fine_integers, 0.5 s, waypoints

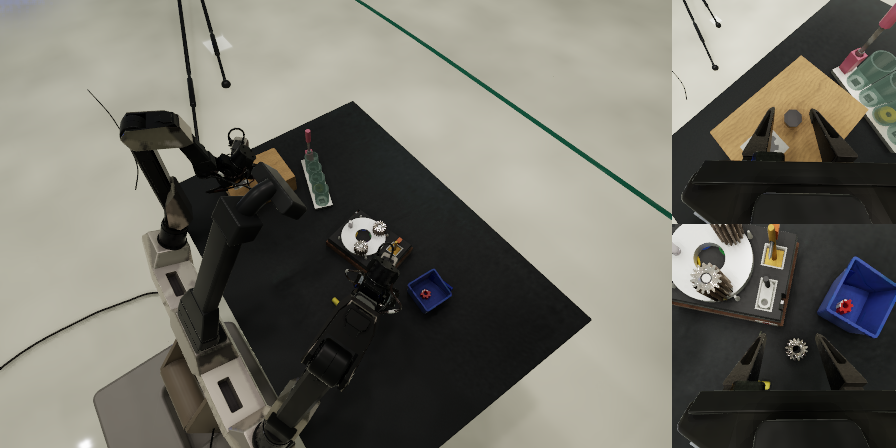R 385 -193 86, 58 27 -76, 43 -90 0, 69. L 282 389 119, 61 55 -57, 67 -74 0, 51. Camera 47 -473 1038, 30 46 -84, 83 -56 -1
38513,-19289,8604,-27508,-6149,-10048,6942,28247,38866,11907,-23478,-9069,-12341,5117

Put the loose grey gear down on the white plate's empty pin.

37266,-21876,6070,-26978,-6454,-10641,6966,28262,38846,11922,-23480,-9091,-12361,5152
